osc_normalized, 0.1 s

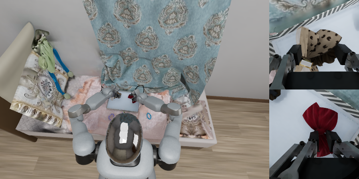R 639 -2 30, 43 29 -85, 55 -84 0, 18. L 672 165 31, 45 -24 -86, -46 -89 0, 61. Camera -117 -31 1390, 54 1 -84, 6 -100 3

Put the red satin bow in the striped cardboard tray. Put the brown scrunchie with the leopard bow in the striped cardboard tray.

[0.001, -0.001, -0.015, 0.000, 0.000, 0.000, 1.00, 0.007, 0.001, -0.012, 0.001, -0.004, 0.001, 0.55]
